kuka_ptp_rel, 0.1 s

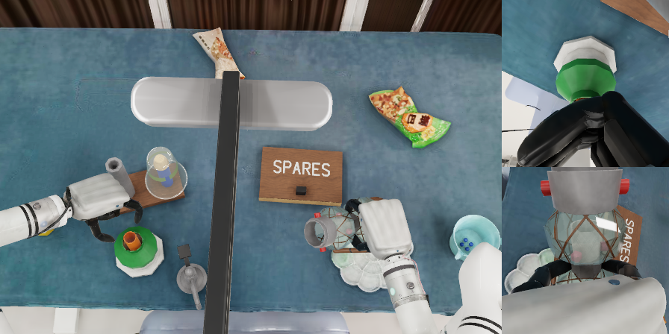R joints 49 -87 -25 -106 -53 107 -22, 377 -212 127, 30 46 -83, 91 13 40, 38, tips 1 98 122, -13 131 148, -18 70 92, -34 75 80, -51 77 69. L joints -61 -71 33 -64 101 72 -39, 369 235 116, -38 -32 -87, 64 -77 0, 51, tips 0 91 127, 16 135 147, 20 69 88, 37 74 78, 53 77 69. Camera 7 -18 1209, 42 0 -91, 0 -100 0

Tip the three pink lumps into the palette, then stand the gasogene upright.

R: PTP_REL {A1 -0.95, A2 0.42, A3 -1.73, A4 2.41, A5 -0.95, A6 0.52, A7 -0.55}
R: GRIP(22.2)
L: GRIP(56.9)
